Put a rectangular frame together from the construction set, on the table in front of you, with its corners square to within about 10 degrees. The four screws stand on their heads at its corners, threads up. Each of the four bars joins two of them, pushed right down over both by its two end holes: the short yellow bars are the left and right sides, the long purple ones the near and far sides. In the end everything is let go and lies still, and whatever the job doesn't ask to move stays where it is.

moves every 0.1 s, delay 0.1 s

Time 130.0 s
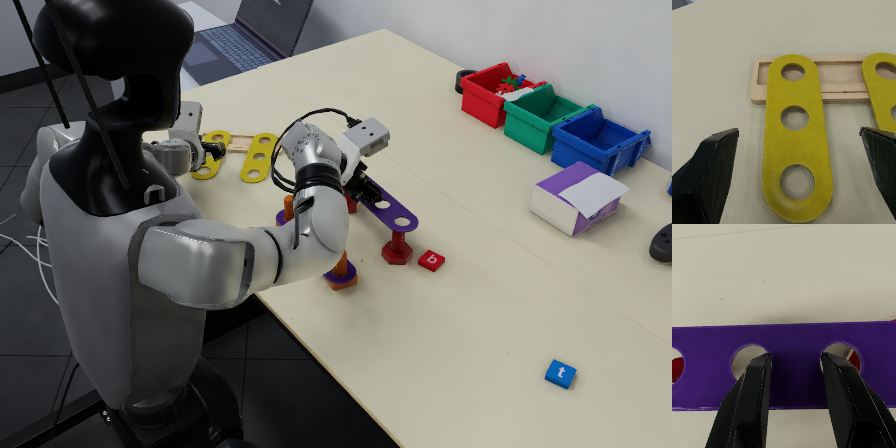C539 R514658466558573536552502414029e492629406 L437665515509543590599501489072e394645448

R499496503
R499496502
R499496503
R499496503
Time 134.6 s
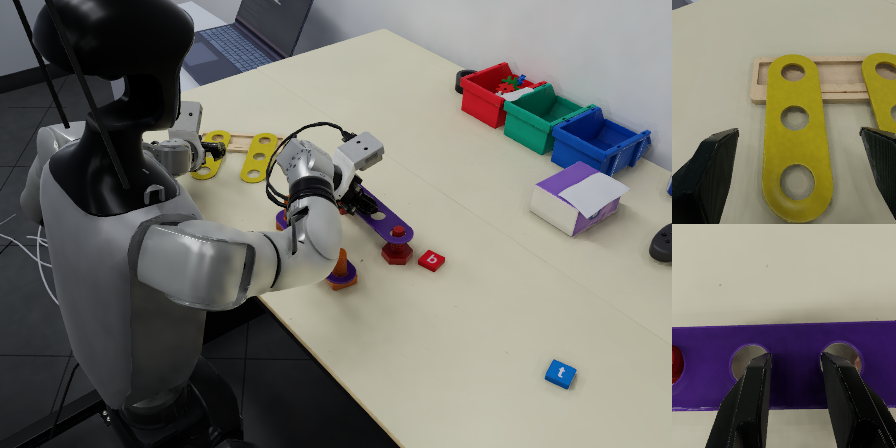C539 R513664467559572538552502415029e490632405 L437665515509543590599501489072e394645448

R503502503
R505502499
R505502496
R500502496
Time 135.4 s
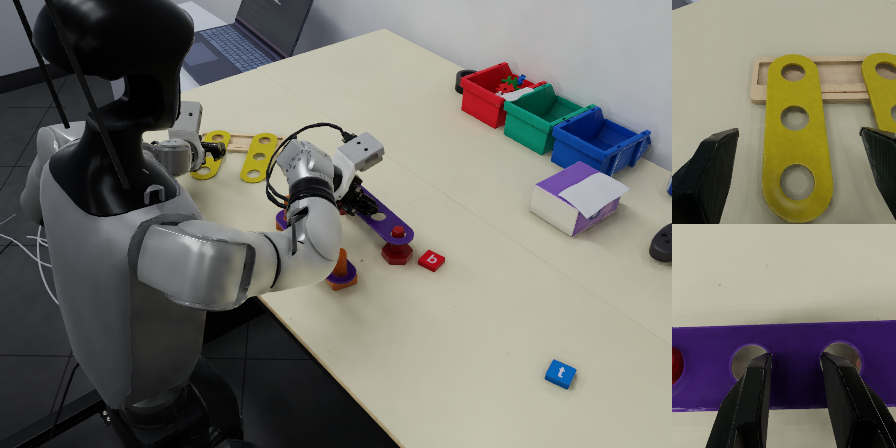C539 R513664467559571538552503415029e490632405 L437665515509543590599501489072e394645448

R503503503
R503505500
R501507497500500501504
R500507497
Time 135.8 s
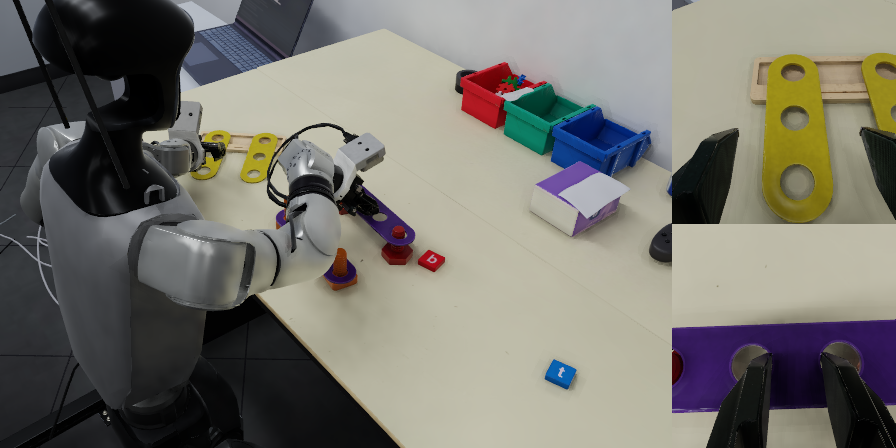C539 R513665467559572537551502414028e489631406 L437665515509543590599501489072e394645448

R500507499
R501508499
R501509498
R501510498
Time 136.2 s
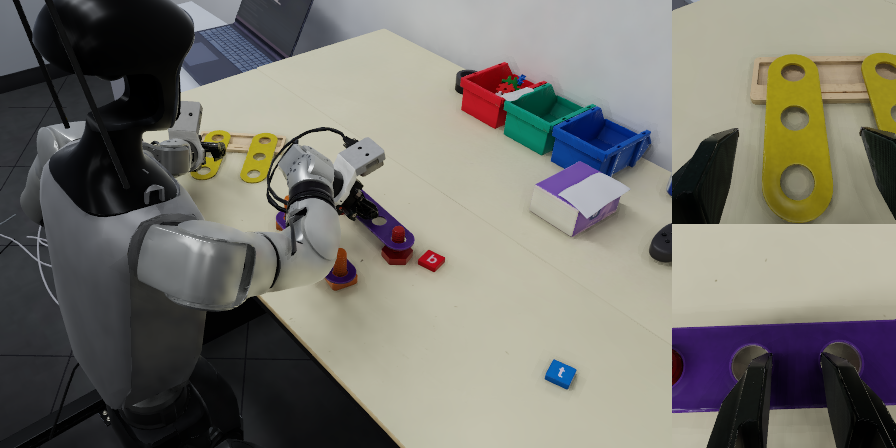C539 R513667467558572538552503415028e489633405 L437665515509543590599501489072e394645448

R501510498
R500510499
R500511498
R500511498
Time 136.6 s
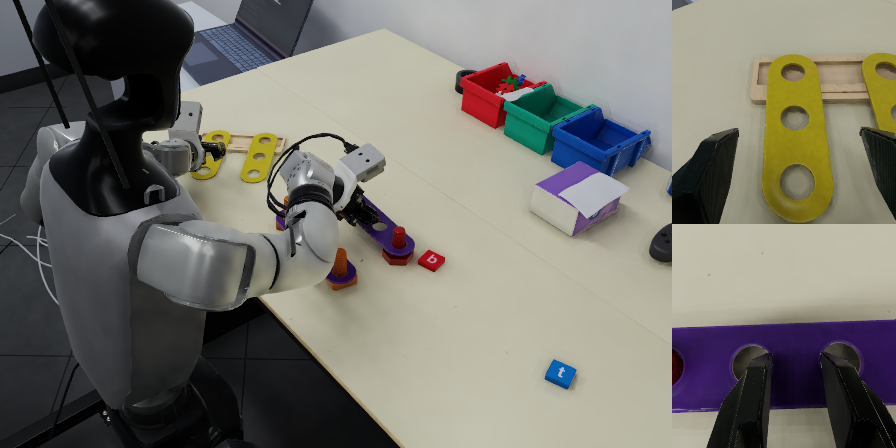C539 R513670467559572538552503414028e489633405 L437665515509543590599501489072e394645448

R500509498
R500508499
R500509499
R500510499
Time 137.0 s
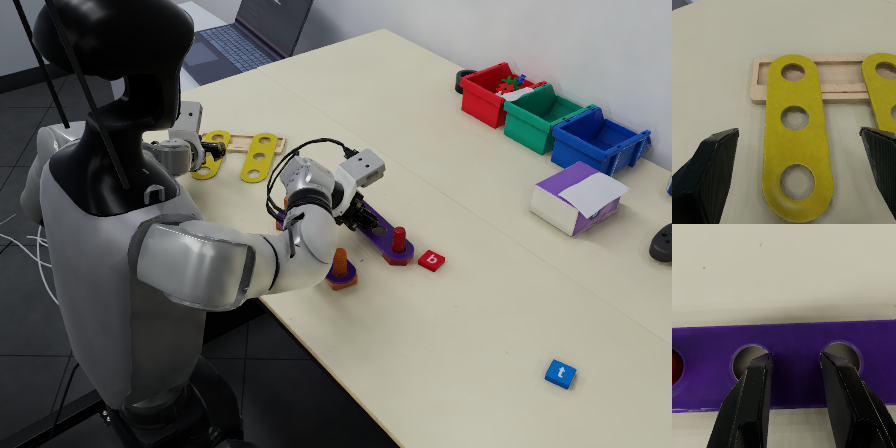C539 R513672467559572538552503414028e488634405 L437665515509543590599501489072e394645448

R500510498
R499510498498500500504
R499512497
R498512497498499501504
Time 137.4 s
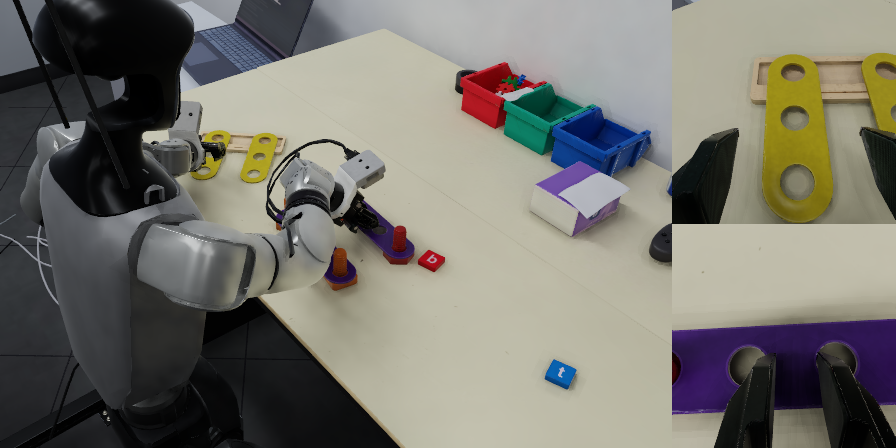C539 R514672468560570538551503414023e487634405 L437665515509543590599501489072e394645448

R497511496498499502500
R500500500500500500500
R500500500500500500504
hold
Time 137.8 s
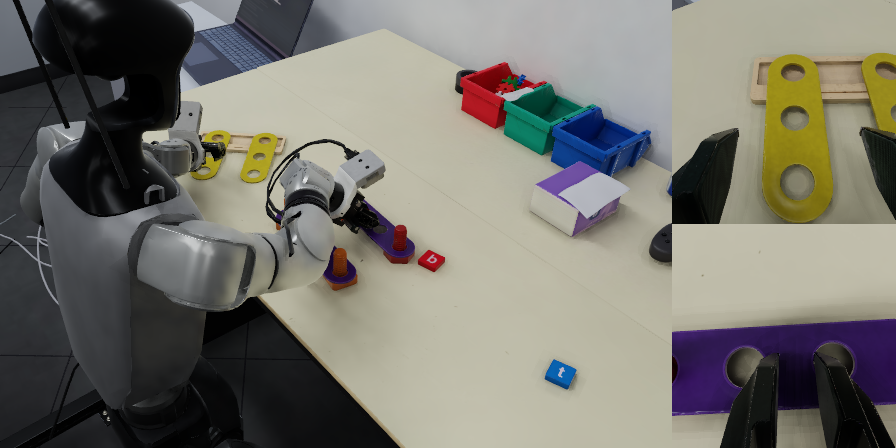C539 R514672468561569538550503414019e487634406 L437665515509543590599501489072e394645448

R499502499500500500504
R499502499500500500504
hold
R499502500499499500504
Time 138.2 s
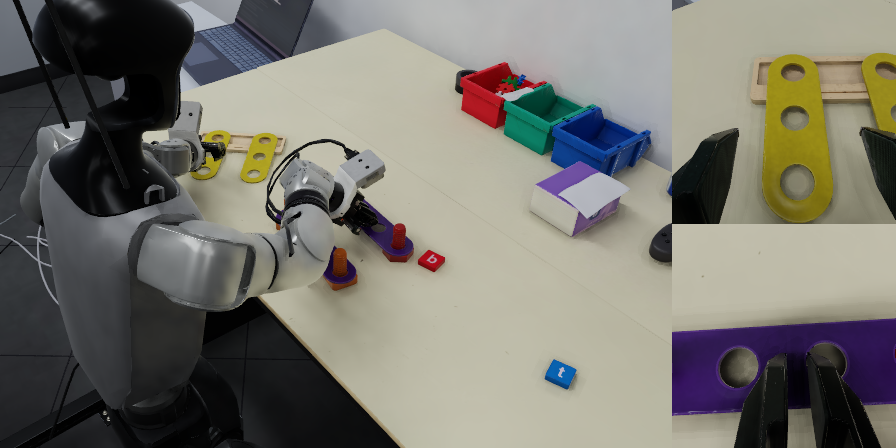C539 R514672468561569538550503413011e487634406 L437665515509543590599501489072e394645448

R499502500
R499502499499500501504
R499502499
R499502500499500501504
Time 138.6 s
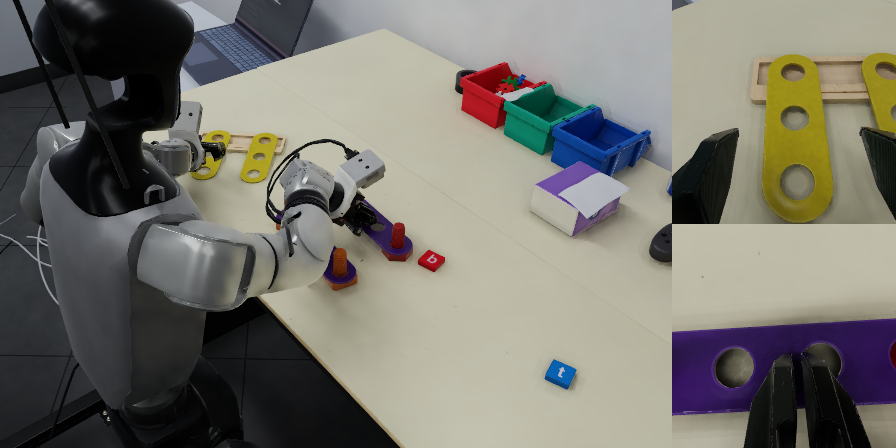C539 R514672468562569538550503413005e487634406 L437665515509543590599501489072e394645448

R499502500
R499502500500499501504
R498502500
R498502500500499501504
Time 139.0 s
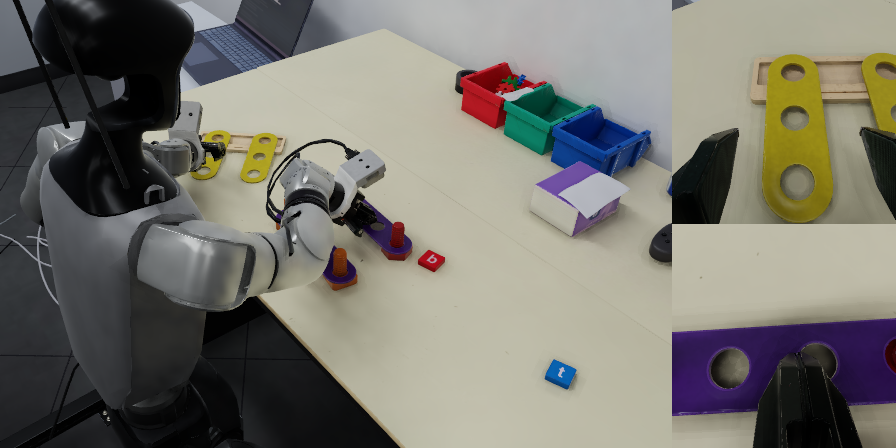C539 R514672468562569538550503413000e487634406 L437665515509543590599501489072e394645448

R499502499
R499502499
R498501501499499501540
R498499502499499501540
R496499505499499501533
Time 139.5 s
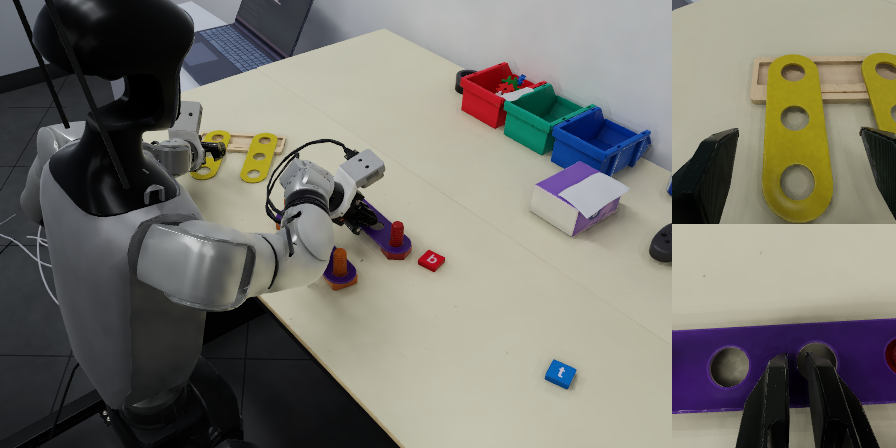C539 R514672468561569538551503414021e487633406 L437665515509543590599501489072e394645448

R496500507500499501514
R496502506
R499502503
R499501503
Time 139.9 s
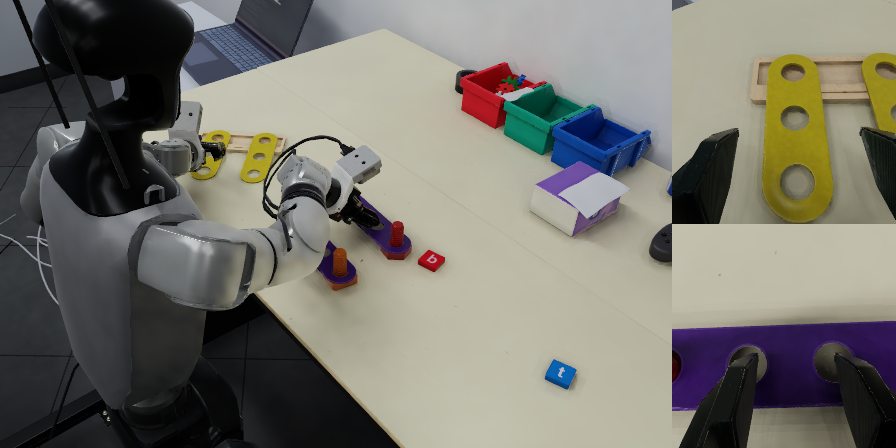C539 R513672470560570539552503415044e486632408 L437665515509543590599501489072e394645448

R500501502
R501503501
R502505501
R502506501
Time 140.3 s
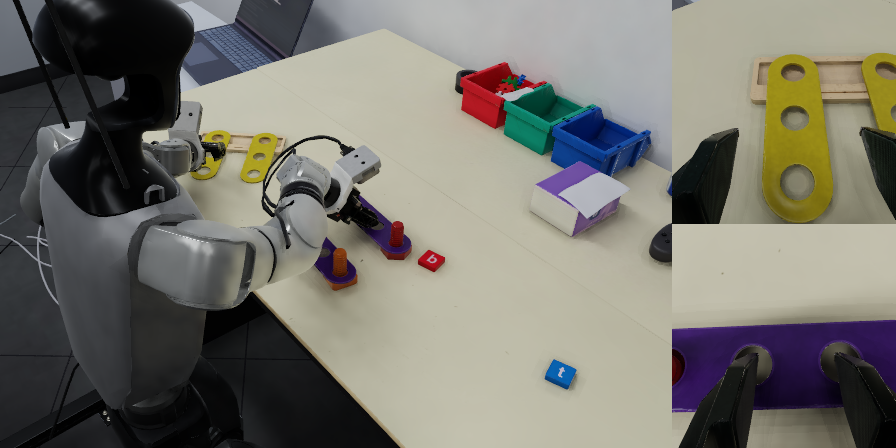C539 R512673471560570539552503415044e485631409 L437665515509543590599501489072e394645448

R502504501
R502502499
R501502499499500499494
R500502499499500500494
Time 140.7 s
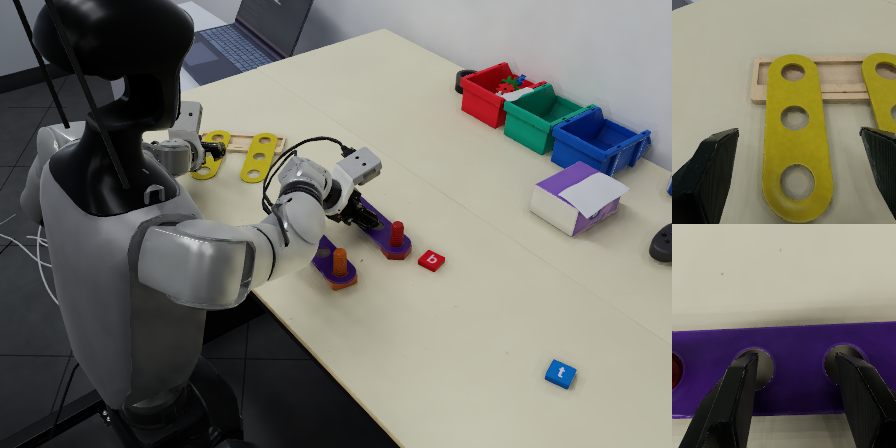C539 R513673472560570539552504414043e484631409 L437665515509543590599501489072e394645448

R501502498499500500489
R500502499499499500489
R499502499499499500489
R499503499499500500489
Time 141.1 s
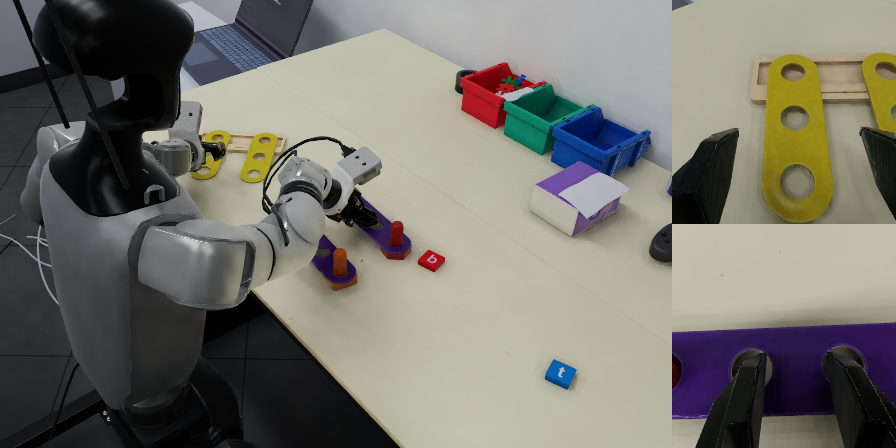C539 R513673472560569539552504414034e484631409 L437665515509543590599501489072e394645448

R499503499499500500494
R500503498499500500494
R500503498499500500494
R500503498499499500504
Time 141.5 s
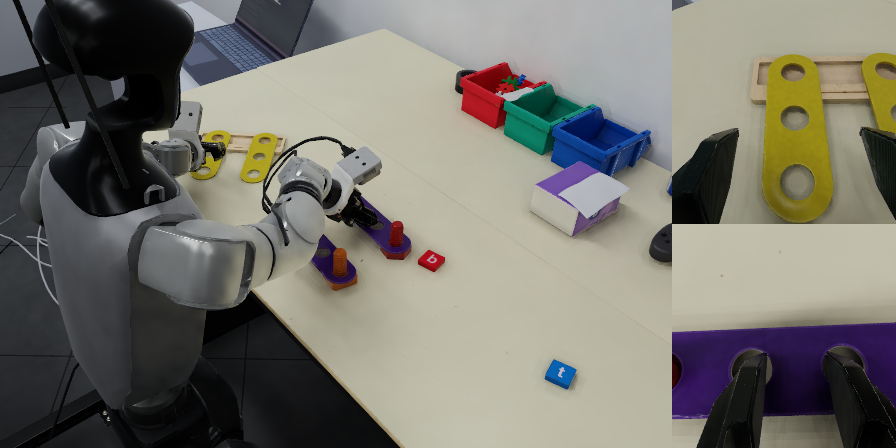C539 R513673472561569539551504414034e484631410 L437665515509543590599501489072e394645448

R500503498
R499503499
R499503499
R499503498
R500503498
R499503499
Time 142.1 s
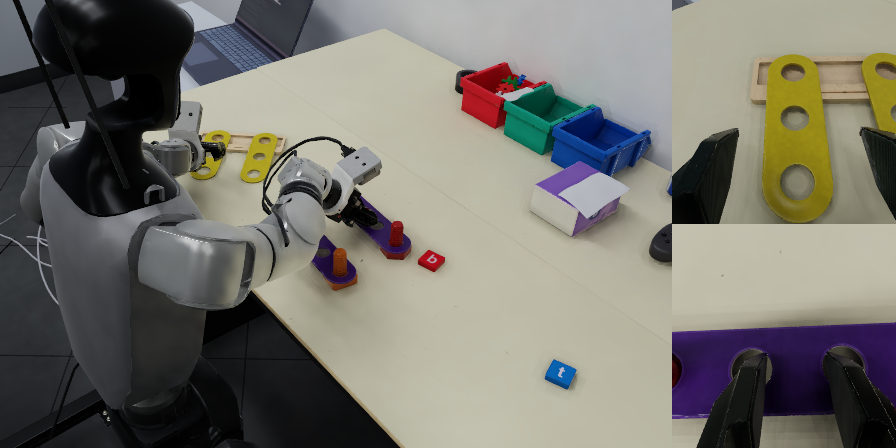C539 R513673472560569540552504415034e484631409 L437665515509543590599501489072e394645448

R500503498
R500503498
R500503498
R500503498
R499503499
R499503499
R500503498
R500503498
R500503498
R500503498
R499503499
R499503499
R500503498
R500501498
R500500498
R499500496
R500500494499501501500
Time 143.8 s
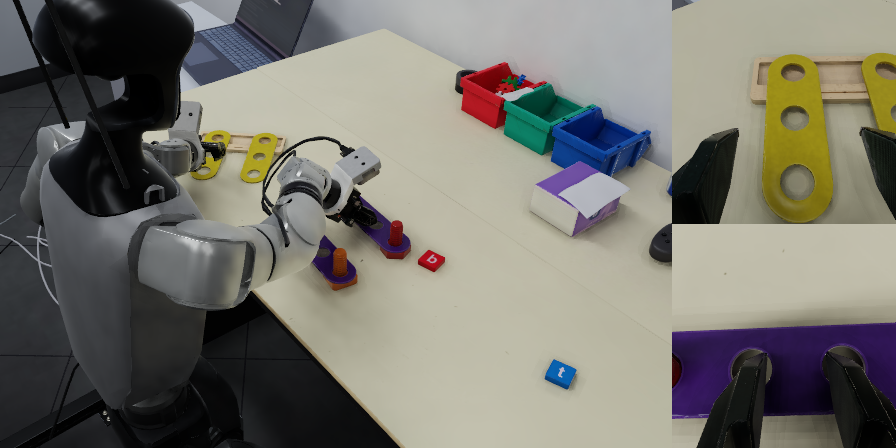C539 R513673472560569540553504415034e484631409 L437665515509543590599501489072e394645448

R501500492
R500500492
R500500492500501500500
R499500492
